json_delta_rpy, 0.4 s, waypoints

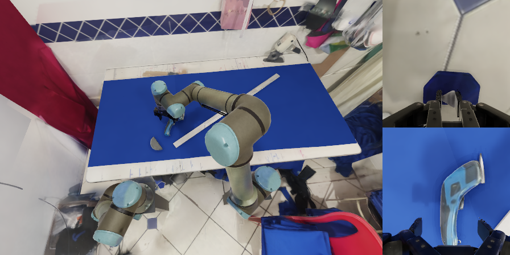R 436 140 86, 0 0 -100, -37 -93 0, 87. L 2 610 -826, 0 0 -100, -88 48 0, 23. Camera -123 30 1021, 47 -3 -88, -10 -99 -2

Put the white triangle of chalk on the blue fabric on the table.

{"right": {"position": {"x": 0.2, "y": 0.0, "z": -0.1}, "rotation": {"roll": 0.0, "pitch": 0.0, "yaw": -0.1}, "grip": 1.00}, "left": {"position": {"x": -64.2, "y": 78.3, "z": 98.5}, "rotation": {"roll": -2.5, "pitch": -2.7, "yaw": 15.2}, "grip": 0.00}}
